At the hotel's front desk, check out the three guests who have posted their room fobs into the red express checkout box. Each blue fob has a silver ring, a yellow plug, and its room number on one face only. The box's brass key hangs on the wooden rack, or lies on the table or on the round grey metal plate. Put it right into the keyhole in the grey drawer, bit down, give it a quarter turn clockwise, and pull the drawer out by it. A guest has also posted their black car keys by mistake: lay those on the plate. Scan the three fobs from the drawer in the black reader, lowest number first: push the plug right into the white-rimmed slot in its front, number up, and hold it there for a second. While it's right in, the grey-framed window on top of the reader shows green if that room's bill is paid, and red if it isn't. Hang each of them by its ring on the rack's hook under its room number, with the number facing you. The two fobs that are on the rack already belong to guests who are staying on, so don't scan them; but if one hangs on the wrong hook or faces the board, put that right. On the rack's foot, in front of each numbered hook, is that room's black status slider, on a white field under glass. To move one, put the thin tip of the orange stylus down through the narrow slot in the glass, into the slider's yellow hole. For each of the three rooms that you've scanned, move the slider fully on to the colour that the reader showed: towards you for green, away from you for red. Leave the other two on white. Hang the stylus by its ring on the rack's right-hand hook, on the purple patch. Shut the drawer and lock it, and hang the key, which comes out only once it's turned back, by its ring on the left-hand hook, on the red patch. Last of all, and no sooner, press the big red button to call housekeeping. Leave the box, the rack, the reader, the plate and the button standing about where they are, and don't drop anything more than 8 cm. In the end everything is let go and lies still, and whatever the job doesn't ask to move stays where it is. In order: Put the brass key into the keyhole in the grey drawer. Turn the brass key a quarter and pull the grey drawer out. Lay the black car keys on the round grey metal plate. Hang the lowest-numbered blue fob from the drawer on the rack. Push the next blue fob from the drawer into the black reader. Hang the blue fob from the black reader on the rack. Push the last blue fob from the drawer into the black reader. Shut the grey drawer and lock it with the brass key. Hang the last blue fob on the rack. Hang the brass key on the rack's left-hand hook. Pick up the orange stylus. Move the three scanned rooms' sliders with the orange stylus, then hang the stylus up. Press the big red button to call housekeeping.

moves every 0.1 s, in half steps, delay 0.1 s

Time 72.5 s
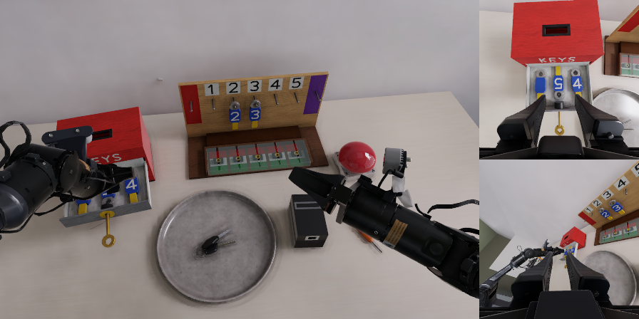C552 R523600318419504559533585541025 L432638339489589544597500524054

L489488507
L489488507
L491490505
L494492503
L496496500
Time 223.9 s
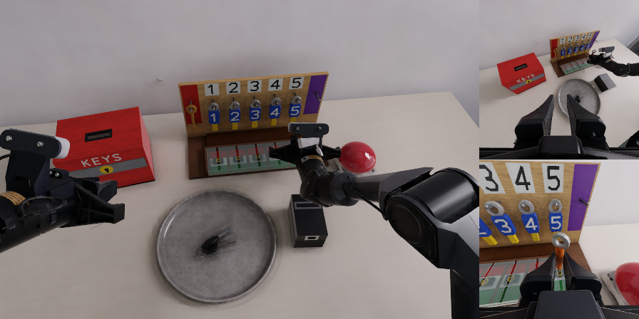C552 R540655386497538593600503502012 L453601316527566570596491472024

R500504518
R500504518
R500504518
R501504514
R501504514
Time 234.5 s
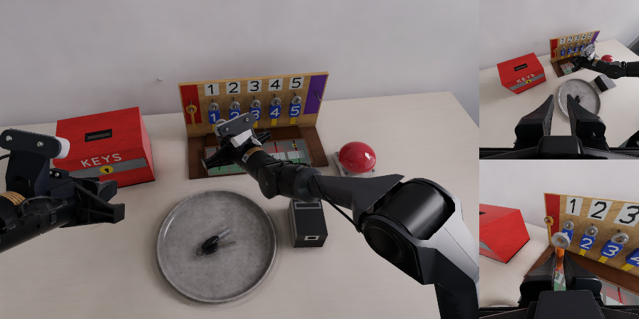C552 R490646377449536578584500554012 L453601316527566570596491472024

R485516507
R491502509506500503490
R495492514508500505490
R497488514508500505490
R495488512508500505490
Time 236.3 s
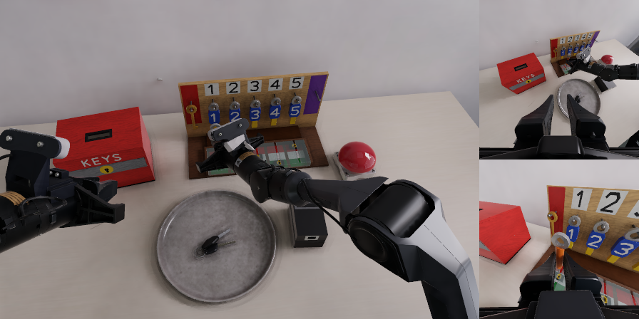C552 R488649378449535579584501554012 L453601316527566570596491472024

R502510502
R502504502
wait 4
R502500502502500498490
R502502502
R502504500
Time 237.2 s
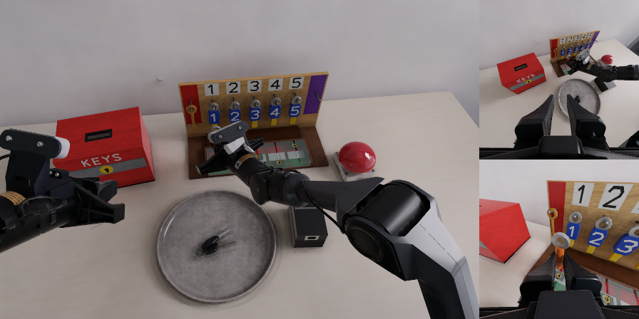C552 R487650378449535579584501554012 L453601316527566570596491472024

R502508500
R502510500
R502514500
R502516500
R502518498
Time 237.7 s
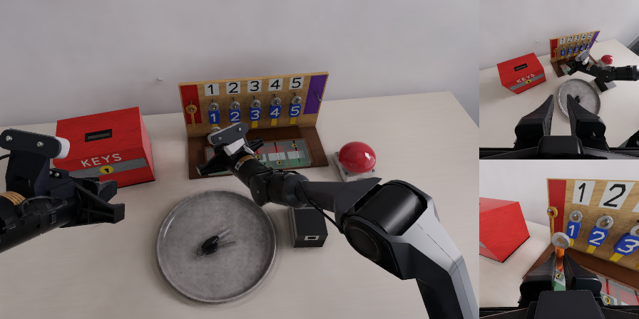C552 R487652378449534579584499554012 L453601316527566570596491472024

R502520498
R502516498
R502514498
R502512498
R503510492
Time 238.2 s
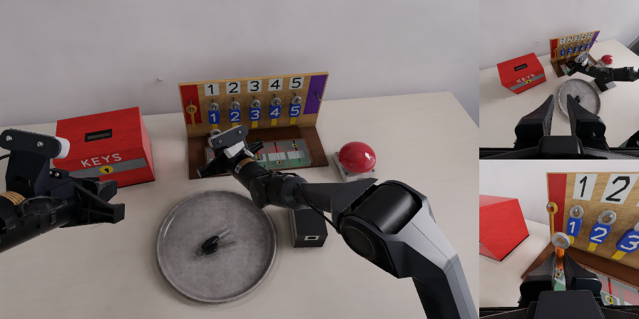C552 R487653379449534579584499554012 L453601316527566570596491472024

R501510486
R502510484
R502508480
R502504478
R502504476
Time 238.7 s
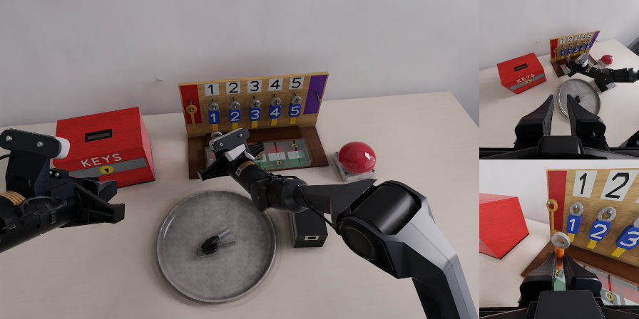C552 R488654377449533580584499554012 L453601316527566570596491472024

R502504476
R502504476
R503504474
R503504474
R502502476
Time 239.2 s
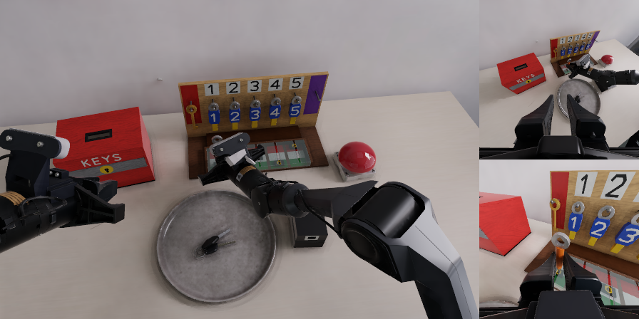C552 R488654374449533580584499554012 L453601316527566570596491472024

R502502478
R502502484
R501502486
R501502488
R501502490
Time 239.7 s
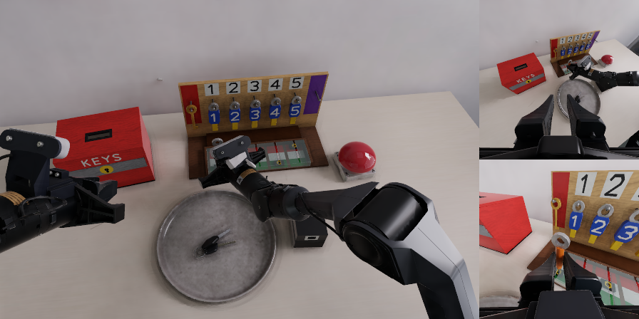C552 R489655373449533580584499554012 L453601316527566570596491472024

R501502490
R501502490
R501502492
R501502494
hold
hold
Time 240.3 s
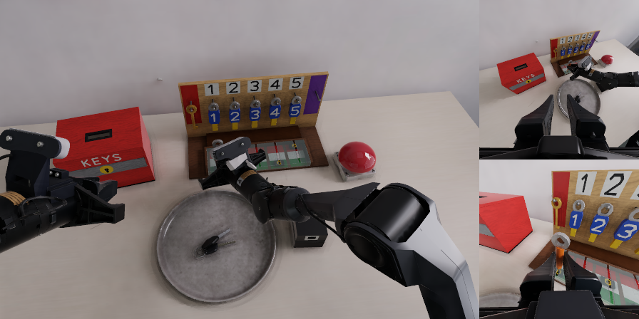C552 R489655371450534579584500554012 L453601316527566570596491472024

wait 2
R500498502
R500496502
R500486502
R500476502
R500466502
R500460502
R500456502
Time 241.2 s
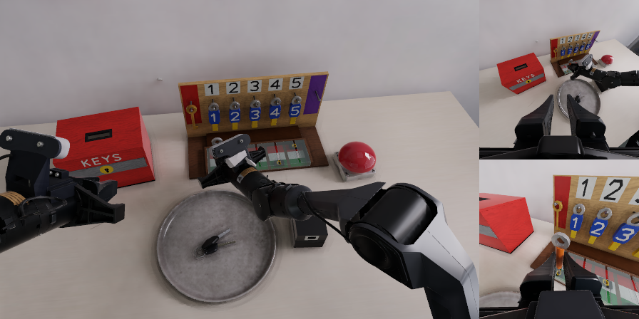C552 R489651371450536578584500554012 L453601316527566570596491472024

R500452504
R511458511
R524464519
R563474535506504501490
R598484544508506499490
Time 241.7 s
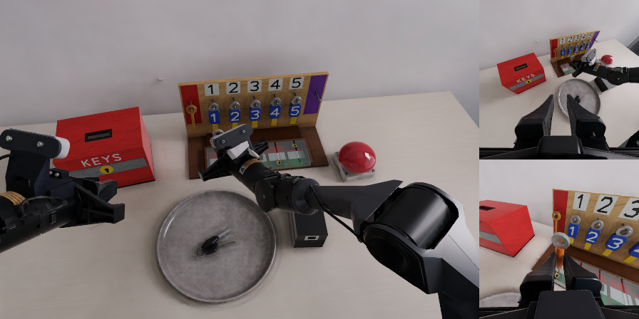C552 R492645372450536579584499554012 L453601316527566570596491472024

R631490558508506499490
R648486570512504501490
R658482569512500505490
R663480561512498505490
R657490541506494505490
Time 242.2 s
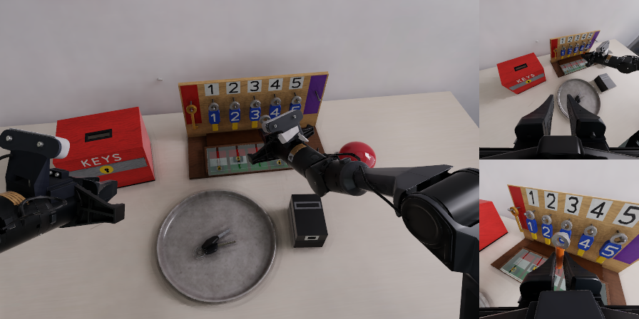C552 R524645385454534582586495551012 L453601316527566570596491472024

R648500524500492504490
R617506512495492506490
R590506507493492505490
R551500515497494506490
R522496524500494504490
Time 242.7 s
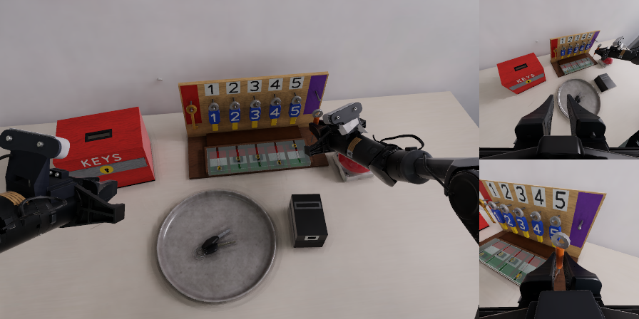C552 R551647389452537580585498552012 L453601316527566570596491472024

R505492529502494504490
R499498524502496504490
R500502516
R501504510
R501504508
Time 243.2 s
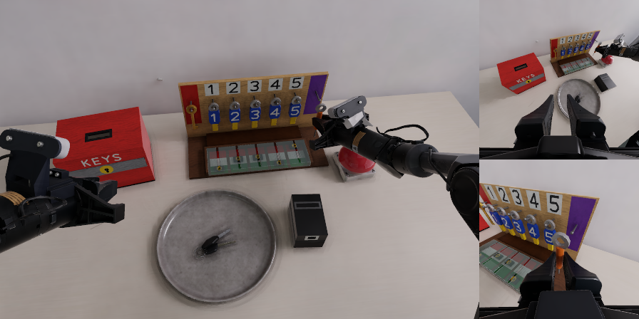C552 R550646392450535579584498554012 L453601316527566570596491472024

R501504506
R501504506
R501504506
R501502506
R500500504
hold
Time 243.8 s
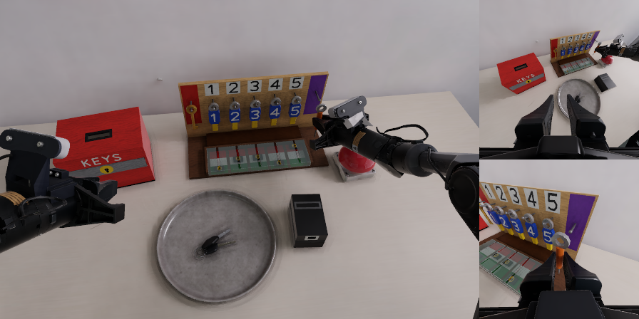C552 R551647393450535579584498554012 L453601316527566570596491472024

hold
hold
hold
hold
R501502506
R503502512498500502490
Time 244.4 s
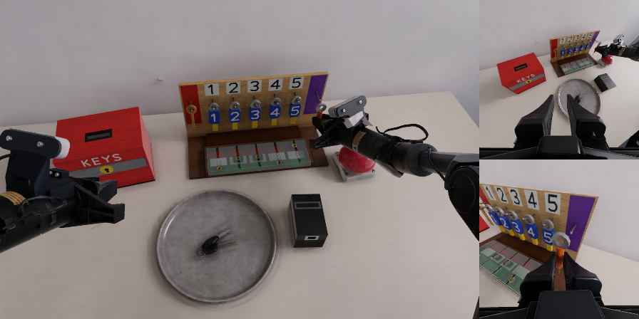C552 R551646393449535579584499555012 L453601316527566570596491472024

R504504519
R503504524
R504506521
R504506517
R505506509
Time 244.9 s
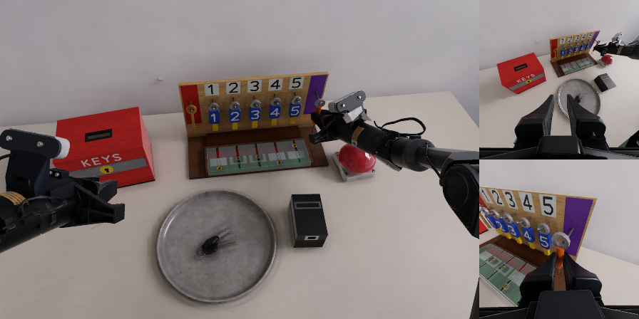C552 R550646397448534578583500555012 L453601316527566570596491472024

R506506505
R506506503
R506506503
R504506500
R502504500
